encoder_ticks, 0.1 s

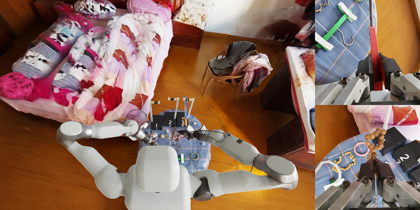R joints -73 -25 17 128 81 -2 -20, 383 -147 311, 39 66 -64, 86 -51 0, 6. L joints -56 -44 105 -121 -135 39 9, 252 -9 272, -31 -63 -71, -51 -52 68, 10. Camera -100 -13 1442, 53 2 -84, 2 -100 -1
1221,1768,2246,3503,2974,2023,1821,6,1415,1548,3246,669,515,2488,2156,10

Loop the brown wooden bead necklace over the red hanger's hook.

1211,1771,2262,3513,2977,2018,1832,0,1415,1548,3246,669,515,2488,2156,0
